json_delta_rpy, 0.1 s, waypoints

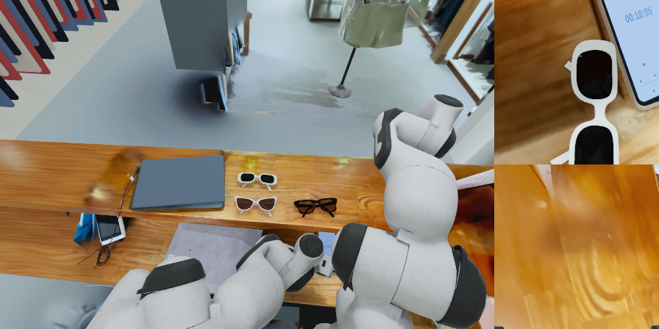R 494 -504 413, 0 1 -100, -97 25 1, 78. L 245 -220 115, 13 -10 -99, -37 -93 4, 78. Camera -68 -27 1091, 62 4 -78, 7 -100 0

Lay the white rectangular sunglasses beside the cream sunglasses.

{"right": {"position": {"x": 0.0, "y": 0.0, "z": 0.1}, "rotation": {"roll": -0.6, "pitch": -0.3, "yaw": -0.1}}, "left": {"position": {"x": 10.0, "y": -19.4, "z": -54.4}, "rotation": {"roll": 3.6, "pitch": 1.6, "yaw": -0.9}}}
